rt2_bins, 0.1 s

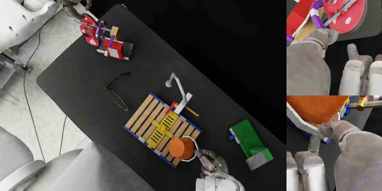R 382 -154 126, -5 78 -62, -34 57 75, 9, tips -37 -91 190, -35 -105 191, -19 -80 96, 0 -82 92, 20 -87 81. L 470 540 237, 3 -8 -100, 90 43 -1, 24, tips -42 84 195, -40 114 195, -17 78 100, 1 80 93, 21 83 84. Camera 261 25 998, 15 14 -98, 68 -73 0

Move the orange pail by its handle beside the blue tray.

0 129 129 130 122 125 139 255 128 128 128 128 128 128 128 128 128 128 128 128 128 128 128 128 128 128 128 128 128 184 128 128 128 128 128 128 128 128 128 128 128 128 128 128 128
